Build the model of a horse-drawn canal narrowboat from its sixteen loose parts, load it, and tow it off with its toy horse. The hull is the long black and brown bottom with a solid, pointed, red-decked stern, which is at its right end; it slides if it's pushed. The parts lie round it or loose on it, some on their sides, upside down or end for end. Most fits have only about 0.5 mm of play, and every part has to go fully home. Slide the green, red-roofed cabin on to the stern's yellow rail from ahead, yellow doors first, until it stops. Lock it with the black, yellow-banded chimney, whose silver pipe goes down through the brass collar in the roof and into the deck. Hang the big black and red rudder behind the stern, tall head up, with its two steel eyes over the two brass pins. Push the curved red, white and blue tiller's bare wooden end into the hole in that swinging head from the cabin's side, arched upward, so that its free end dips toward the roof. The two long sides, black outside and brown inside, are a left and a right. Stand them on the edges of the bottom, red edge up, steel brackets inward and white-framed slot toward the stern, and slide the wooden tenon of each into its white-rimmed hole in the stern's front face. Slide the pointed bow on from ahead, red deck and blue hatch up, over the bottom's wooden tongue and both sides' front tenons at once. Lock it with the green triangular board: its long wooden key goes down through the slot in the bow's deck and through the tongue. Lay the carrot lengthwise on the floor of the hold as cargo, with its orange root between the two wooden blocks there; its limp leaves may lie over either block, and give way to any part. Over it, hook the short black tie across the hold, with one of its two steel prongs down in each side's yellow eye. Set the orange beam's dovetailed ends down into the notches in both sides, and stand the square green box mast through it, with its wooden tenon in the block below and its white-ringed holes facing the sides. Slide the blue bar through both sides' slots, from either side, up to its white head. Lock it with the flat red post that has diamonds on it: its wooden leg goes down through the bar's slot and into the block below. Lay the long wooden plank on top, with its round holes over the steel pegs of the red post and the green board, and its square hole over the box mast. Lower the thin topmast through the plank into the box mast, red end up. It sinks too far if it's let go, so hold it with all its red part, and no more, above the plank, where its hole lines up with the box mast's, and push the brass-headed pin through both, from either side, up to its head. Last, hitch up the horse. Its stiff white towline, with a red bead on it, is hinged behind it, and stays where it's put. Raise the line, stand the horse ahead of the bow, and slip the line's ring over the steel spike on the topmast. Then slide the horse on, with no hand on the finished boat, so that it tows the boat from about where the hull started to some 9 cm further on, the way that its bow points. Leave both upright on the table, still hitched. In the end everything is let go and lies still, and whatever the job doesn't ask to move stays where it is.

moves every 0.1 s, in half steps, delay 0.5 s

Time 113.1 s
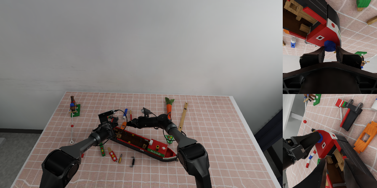C546 R480702378415547522552578534022 L444709381476576561407500464026

L506502500
L506500500
L506500500
L506502502
L504502500
L504500500
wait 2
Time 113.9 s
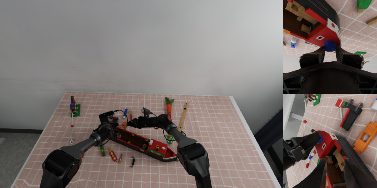C546 R480702378415547522552578534022 L444709381475575561407500463026

R532520490491500482500 L496502500500498500516
R563540481482498463500 L492502500500496500516
R599558475475502445506 L498480492500496500513
R629568480475508433506 L495458484
R646558493479516431506 L491440478
R652550499481522433500 L487426475500500502500
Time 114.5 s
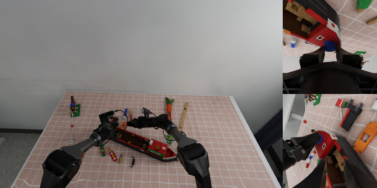C546 R480702378415548521552578534022 L445709381475575561407500463027

R656536504485526435505 L457428472498502502500
R659524510489530436500 L428438469496502504500
R659508516495534438500 L398442455492504504500
R659498518499536440500 L377444442488504505500
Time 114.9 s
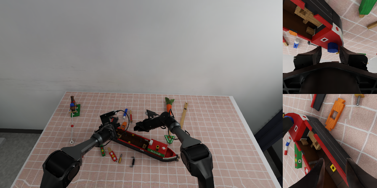C546 R495710373432572513573564524028 L448708379476576560408502461041

R647488519503534446500 L372442426490508504500
R635480519508532452500 L376440414492510502500
R595498519508524466500 L383444402496514502500
R563518519507516478500 L393448395500516502500
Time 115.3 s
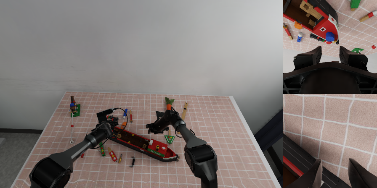C546 R519716372464593511593535508033 L445697374479577560407503463041

R535522514503508488500 L408452386506520504500
R519518513504504494500 L420456380512522505500
R513514511 L438462381518524509500
R510510509 L450468384525524513500
